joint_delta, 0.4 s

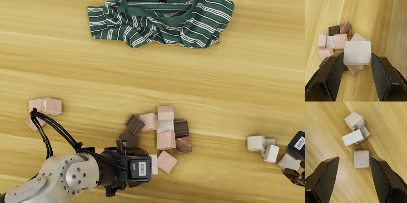R joints -12 -61 28 7 13 26 51, 258 -246 67, 25 32 -91, 85 -52 5, 40. L joints -8 36 -47 -32 10 50 -36, 209 15 83, 29 -57 -77, -96 -20 -22, 33. Camera 93 -19 774, 32 5 -95, 16 -99 0

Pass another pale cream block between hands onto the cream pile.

R656507386369583419399499 L473467650579343511389467
